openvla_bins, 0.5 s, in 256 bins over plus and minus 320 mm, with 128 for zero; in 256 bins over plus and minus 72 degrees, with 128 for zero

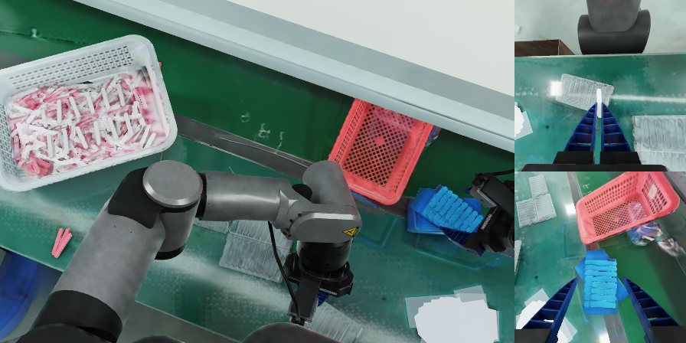R 375 75 1060, -47 -9 88, 60 -76 24, 85. L 101 242 1071, -6 71 70, -95 -26 19, 7. Camera 1129, 0 -30 -95

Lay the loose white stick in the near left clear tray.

128 128 128 128 128 128 215 128 129 128 127 130 131 4
